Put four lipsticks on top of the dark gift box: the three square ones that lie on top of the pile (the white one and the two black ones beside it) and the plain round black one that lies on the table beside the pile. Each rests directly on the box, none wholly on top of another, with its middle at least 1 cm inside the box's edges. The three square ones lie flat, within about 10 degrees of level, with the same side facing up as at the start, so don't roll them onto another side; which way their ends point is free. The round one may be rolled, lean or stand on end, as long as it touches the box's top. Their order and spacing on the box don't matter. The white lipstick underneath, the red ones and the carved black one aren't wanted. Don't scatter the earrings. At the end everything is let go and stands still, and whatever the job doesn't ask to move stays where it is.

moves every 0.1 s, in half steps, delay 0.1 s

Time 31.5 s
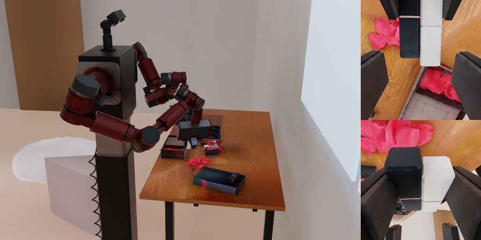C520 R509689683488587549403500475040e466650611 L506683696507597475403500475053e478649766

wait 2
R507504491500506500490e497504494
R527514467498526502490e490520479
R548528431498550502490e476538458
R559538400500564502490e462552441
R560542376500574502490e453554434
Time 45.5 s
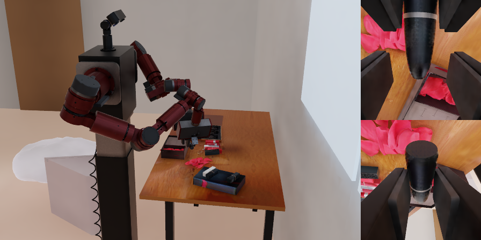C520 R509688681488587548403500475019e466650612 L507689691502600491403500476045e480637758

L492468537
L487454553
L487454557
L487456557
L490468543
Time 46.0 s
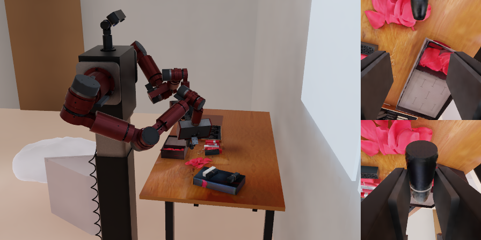C520 R509688681488587548403500475019e466650612 L503677705502600492403500476045e482641764

L493478529
L496488517
hold
hold
hold
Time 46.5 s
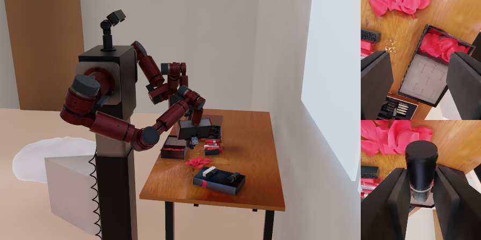C520 R509688681488587548403500475019e465651610 L502674709502600491403500476045e483643766

R519506484500512500490e499504490
R562522440498542502490e495514464
R607536383498574504490e488524435
R627542335498594502490e480528416
R618540310498596500490e471528412
R589530323500578498490e471522426
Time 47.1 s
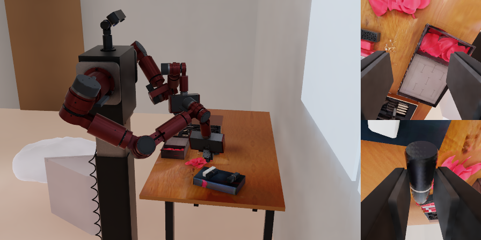C520 R537696648521587545410499544019e462655598 L502674709502600491403500475045e483643766

R549518381500548498490e479514452
R515508452500518500490e490506481
R501502492
hold
hold
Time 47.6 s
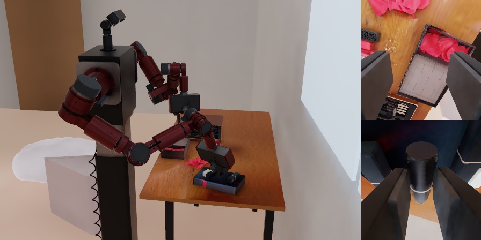C520 R543698633531587539421500562019e459658590 L502674709502600491403500475045e483643766

hold
R500504500
R500508500
R500510500
R500508500
R500508500
R500508500
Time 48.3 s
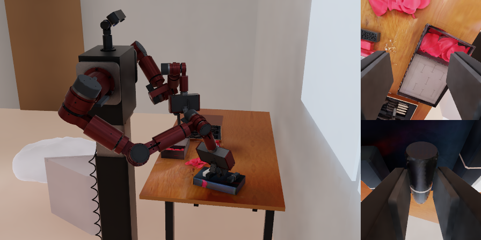C520 R543700633531587539422500562019e459658590 L502674709502600491403500475045e483643766

R498506502
R498506502
R500506500
R500504500
R500504500
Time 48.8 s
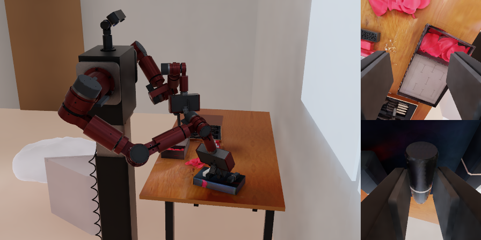C520 R543701633531587539422500562019e458659590 L502674709502600491403500475045e483643766

R500504500
R500504500
R500504500
R500506500
R500506500
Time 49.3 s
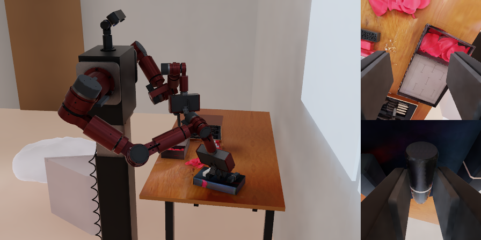C520 R543703633531587539422500562019e458659590 L502674709502600491403500475045e483643766

R498506500
R498504502
R500504502
hold
R500500500
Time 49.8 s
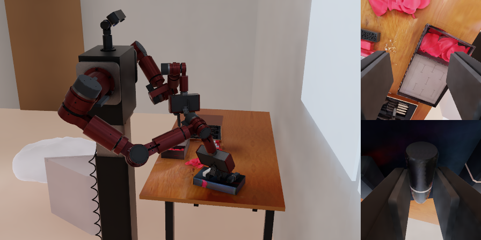C520 R543703633531586539422500562019e458659590 L502674709502600491403500475045e483643766

hold
hold
hold
R500500500500500500514
R500500500500500500513
hold
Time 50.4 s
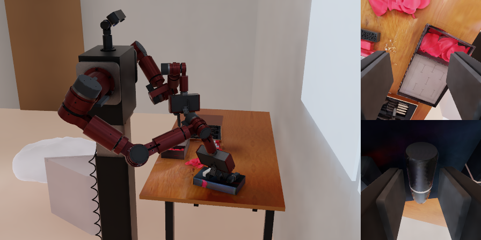C520 R543703633531587539422500562032e458659590 L502674709502600491403500475045e483643766

hold
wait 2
R500486500
R500472500
R495450492
R490434483
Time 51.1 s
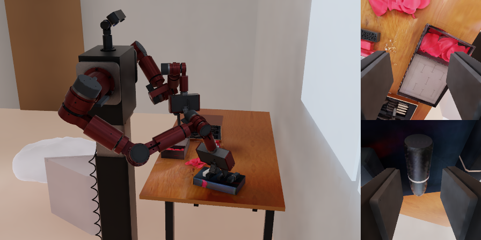C520 R542697633530587539421499562032e459658589 L502674709502600491403500475045e483643766

R483430473
R477428466
R483446470
R490464477
R495482488
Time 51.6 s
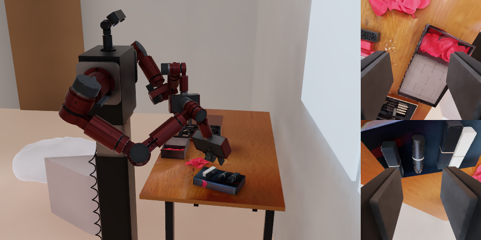C520 R537682626530587539421500562032e460655584 L502674709502600491403500475045e483643766

R500496496
hold
hold
hold
hold
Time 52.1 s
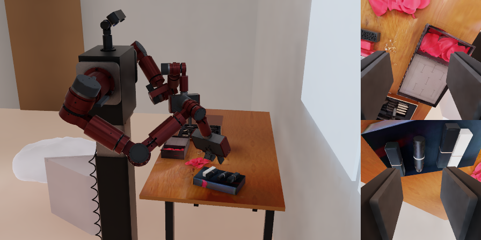C520 R537681625531587539421500562032e460655583 L502674709502600491403500475045e483643766

hold
hold
hold
hold
hold
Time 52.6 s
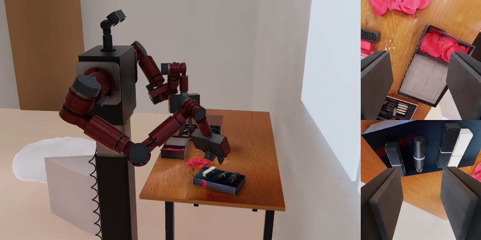C520 R537681625531587539421500562032e460655583 L502674709502600491403500475045e483643766

hold
hold
hold
hold
hold
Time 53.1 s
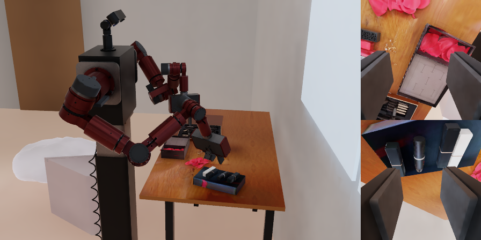C520 R537681625531587539421500562032e460655583 L502674709502600491403500475045e483643766

done
